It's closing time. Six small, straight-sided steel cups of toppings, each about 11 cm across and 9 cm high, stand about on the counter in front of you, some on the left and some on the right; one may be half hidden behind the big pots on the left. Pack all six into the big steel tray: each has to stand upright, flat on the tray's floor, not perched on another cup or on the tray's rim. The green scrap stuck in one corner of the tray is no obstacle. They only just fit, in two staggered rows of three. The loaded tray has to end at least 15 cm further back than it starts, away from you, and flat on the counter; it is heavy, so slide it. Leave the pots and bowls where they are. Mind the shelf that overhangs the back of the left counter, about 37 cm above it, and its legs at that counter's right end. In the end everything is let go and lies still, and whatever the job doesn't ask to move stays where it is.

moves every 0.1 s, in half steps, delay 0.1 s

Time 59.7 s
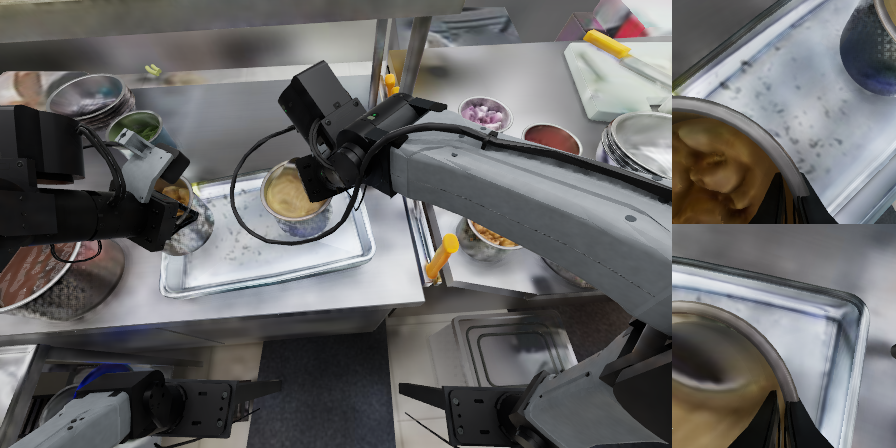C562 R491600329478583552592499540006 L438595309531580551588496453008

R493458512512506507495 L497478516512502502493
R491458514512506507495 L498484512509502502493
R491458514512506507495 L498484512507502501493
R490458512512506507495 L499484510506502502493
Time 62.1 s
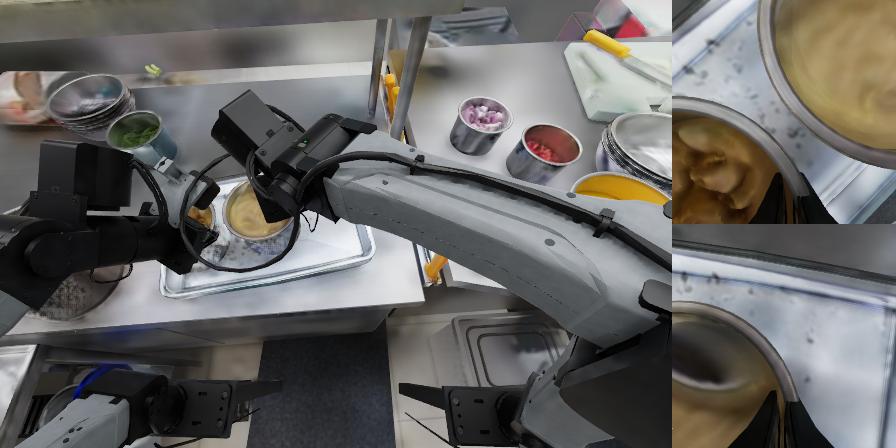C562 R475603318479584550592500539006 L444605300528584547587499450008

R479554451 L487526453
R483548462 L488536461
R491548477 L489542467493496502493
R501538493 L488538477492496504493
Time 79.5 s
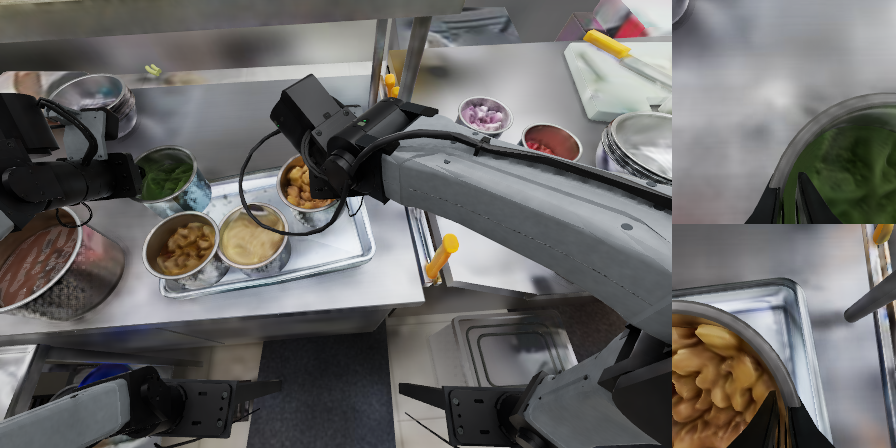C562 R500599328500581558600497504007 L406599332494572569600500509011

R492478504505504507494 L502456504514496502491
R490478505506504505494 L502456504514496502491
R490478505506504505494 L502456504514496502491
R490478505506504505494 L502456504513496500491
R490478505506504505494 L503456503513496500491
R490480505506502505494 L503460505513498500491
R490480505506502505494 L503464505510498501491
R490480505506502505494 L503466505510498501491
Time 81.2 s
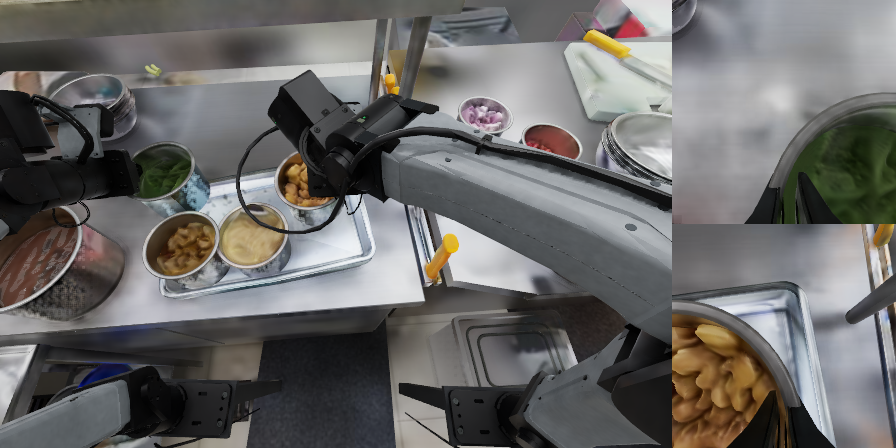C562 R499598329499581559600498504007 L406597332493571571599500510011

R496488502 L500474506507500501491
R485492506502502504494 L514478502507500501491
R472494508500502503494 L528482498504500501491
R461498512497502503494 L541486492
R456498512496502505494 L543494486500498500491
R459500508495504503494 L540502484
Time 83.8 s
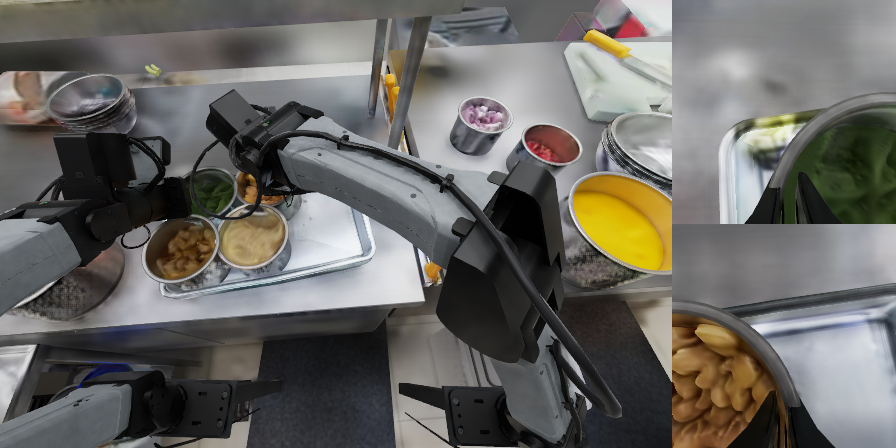C562 R476611336499584554600500503007 L421611329493573568599499511011

R492522501 L497510497
R492522501 L497510497
R492522501 L497510497
R492522501 L497510497
R492522501 L498510496
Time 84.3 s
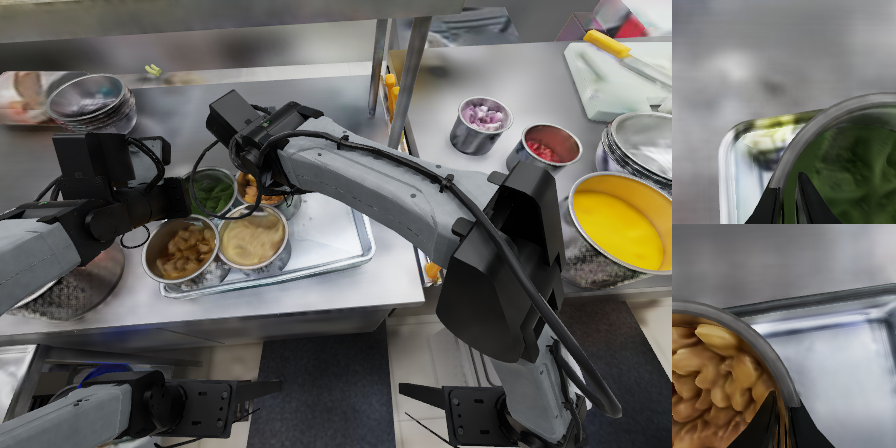C562 R476611336499584554600500503007 L421611329493573568600500510011

R492522501 L498510496
R494520500 L498510496
R496520502 L498510496
R496520502 L498510496
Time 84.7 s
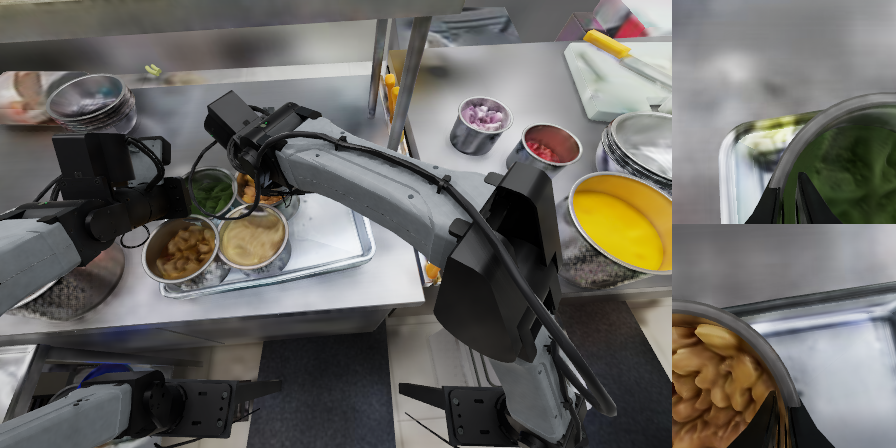C562 R476611336498584554600500503007 L420611330493573568600500510011

R496520502 L500510494
R497520500 L498510493
R499520502 L498510493
R499520502 L498510493
R499520502 L500510494
R499520502 L498510493
R499518502 L498510493
R499520502 L498510493
R497518500 L500510494
R499518502 L500510494
R499520502 L500510494
R495486496501500498527 L499474492500500500523
R495454490504500498527 L500440487504500501523
R505414481507500498519 L501396474504500501518
R526374467507502498500 L502350470507498501500
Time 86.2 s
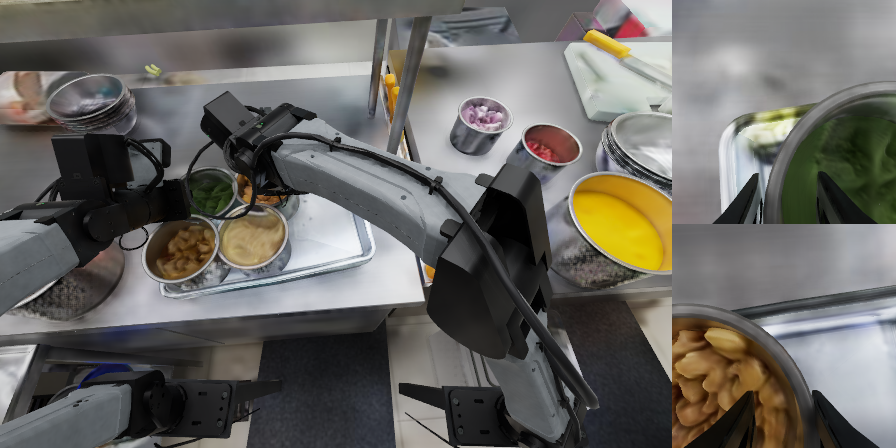C562 R473609336497583555600501503032 L421608327494574566600500510032

R572376464507506495500 L501346456507496501500
R612378466507508498500 L500376438497494500500
R654390473510512498500 L498438412487492500500
R676410486511514499500 L496474400483488499500
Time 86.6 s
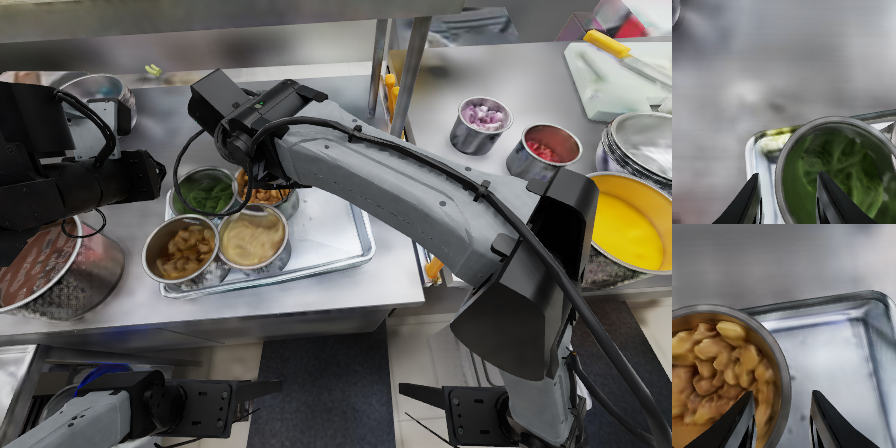C562 R482597331499582557600500502032 L421587322493571570599499510032

R685438504514516499500 L495496404486486498500
R680456510513512500500 L493502415488486498500
R670468512513510500500 L494508442490488499500
R663468515512506502500 L496508465492492501500
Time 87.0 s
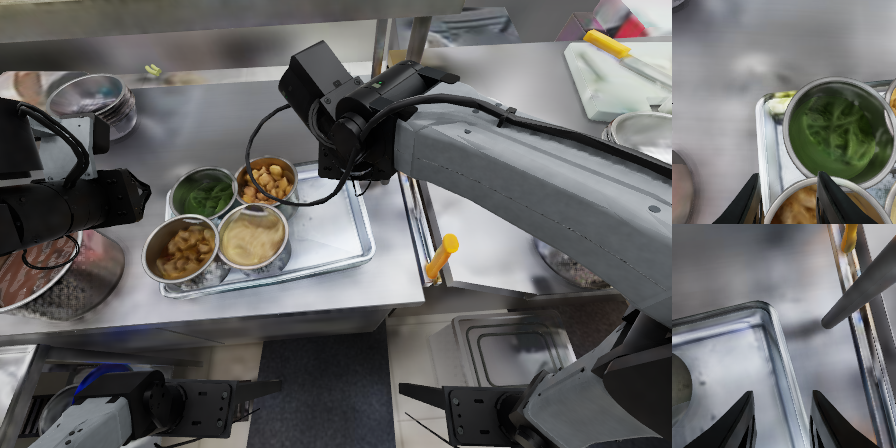C562 R516593333509580559599498489032 L420587310490575565599499515032

R659474516510504503500 L497502482496494502500
R655480515507502504500 L499496489
R652486515505500504500 L499494492
R648492517502500504500 L498494493
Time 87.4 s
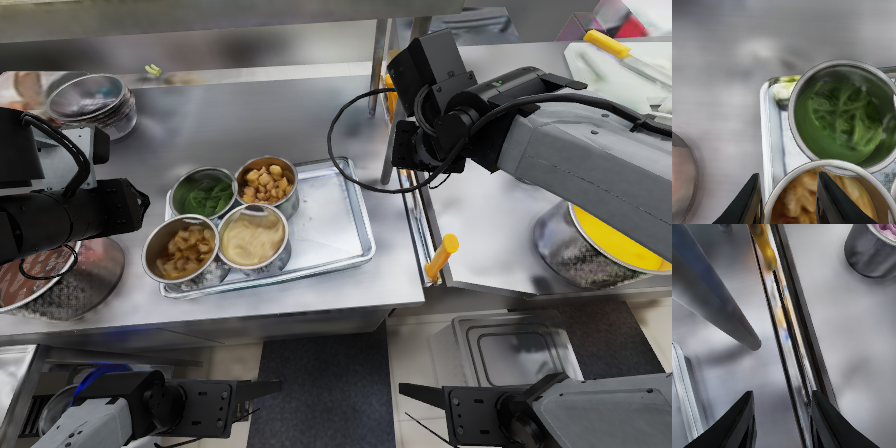C562 R543594338514579559598498480032 L419587309489576564599500517032

R645496517500498506500 L498492493
R644498519499498504500 L498492493
R638500519499496504500 L500492494
R635502523497494503500 L501492493
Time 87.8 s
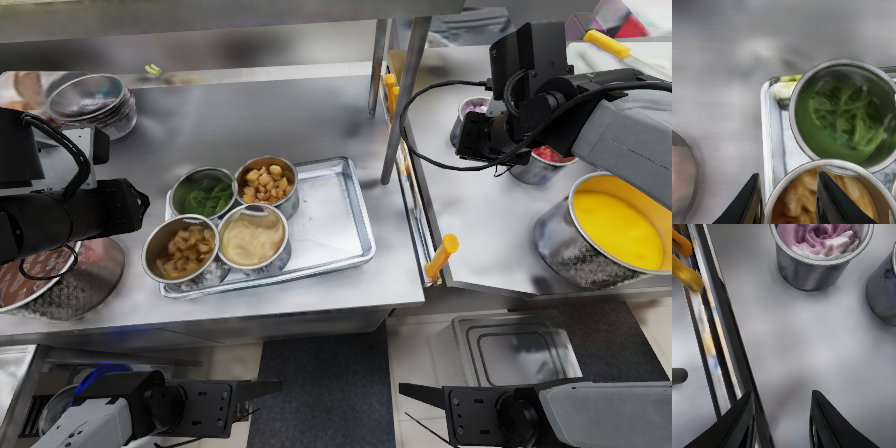C562 R567596342517580557596499473032 L419588309489576564599500517032

R631512527493494505500 L500492494
R632514533493494505500 L498492493
R632506536495496506500 L498492493
R631502534496496505500 L500492494
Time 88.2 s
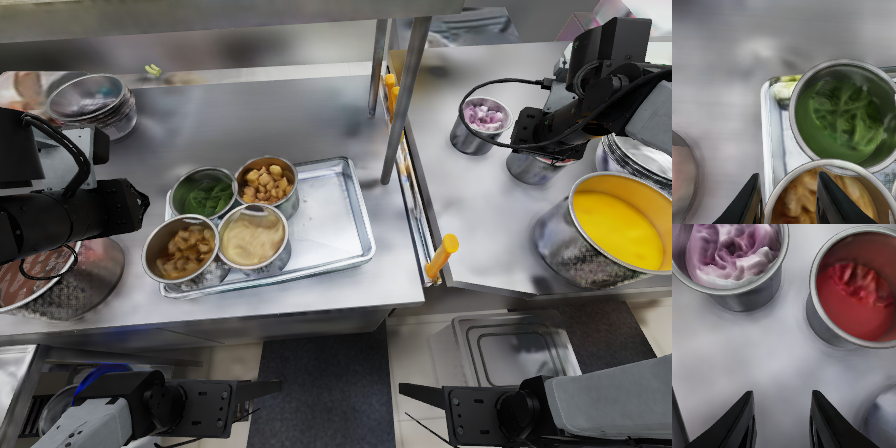C562 R596602349520584551594498467032 L419588309489576564599500517032

R620502531496496505500 L501492493
R611508523492496506500 L501492493
R591508514491496508500 L500492494
R576506509491496508500 L498492493
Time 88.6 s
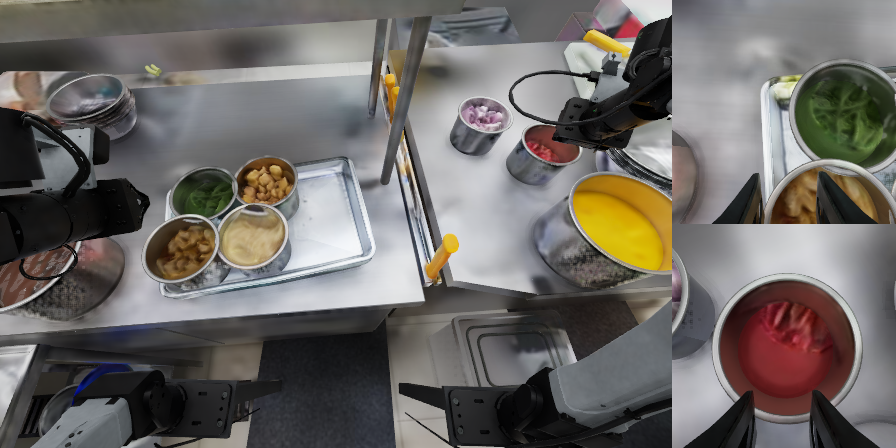C562 R615605356521585549593498463032 L419588309489576564599500517032

R552502500491494508500 L498492493
R538500495492494506500 L500492494
R515496489494494508500 L501492493
R500494484495494506500 L501492493
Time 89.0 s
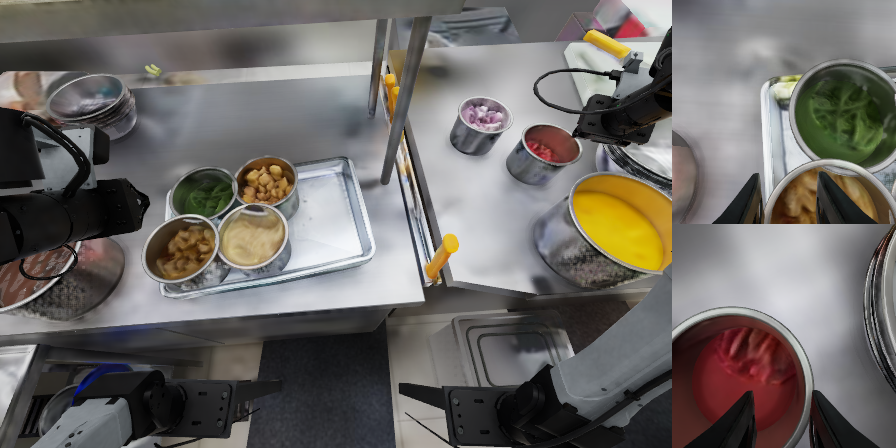C562 R625607358521586546593498462032 L419588309489576564599500517032

R491490482496494507500 L498492493
R492488485498494506500 L498492493
R493486486498494506500 L498492493
R493486486499496504500 L501492493
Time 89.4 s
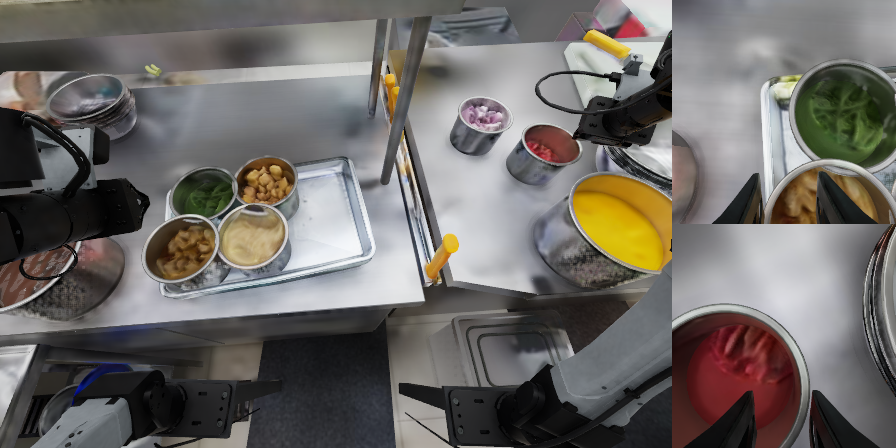C562 R624608358520587546593498463032 L419588309489576564599500517032

R495486488499496504500 L501492493
R493486486499496504500 L500492494
R493486486499496504500 L500492494
R493486486499496504500 L501490496
R493486486499496504500 L501490496
R493486486500496506500 L501490496
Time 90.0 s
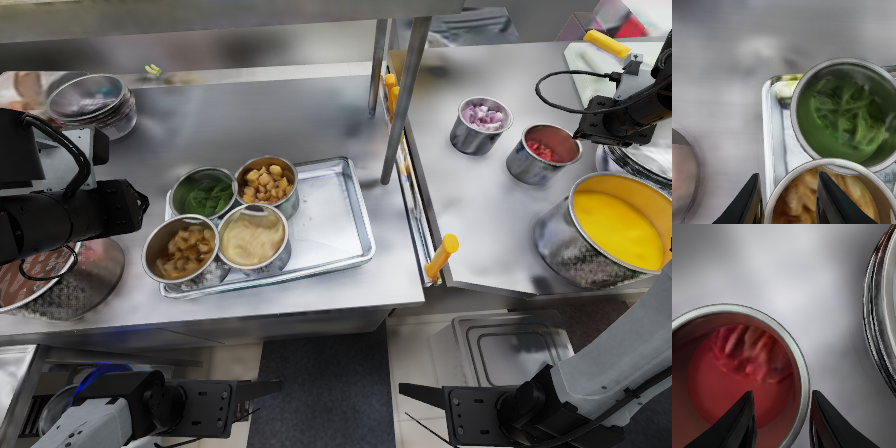C562 R624608357519587545593498464032 L419588309489577563598500517032

R495486488 L501490496
R498484490 L501490496
R496484492 L501490496
R495484493 L500492497
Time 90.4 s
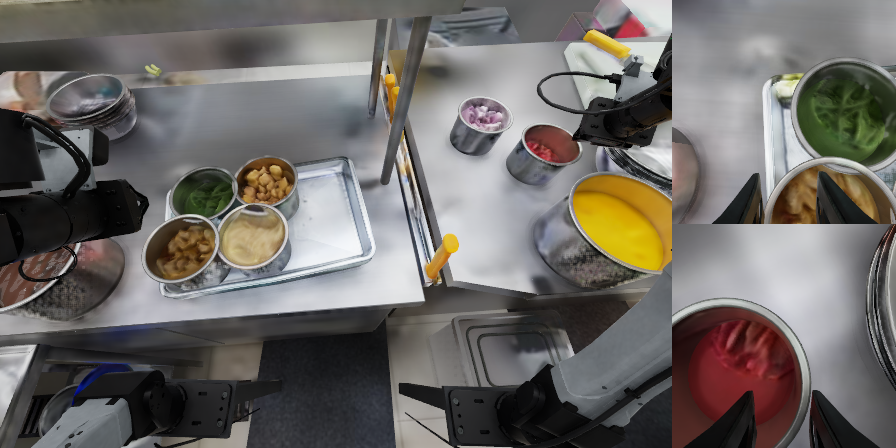C562 R624608357518587545593499464032 L419587308488576564598500518032

R496484492 L500494500
R496484492
R496484492
R496484492 L502496501
R496484492
R498484493
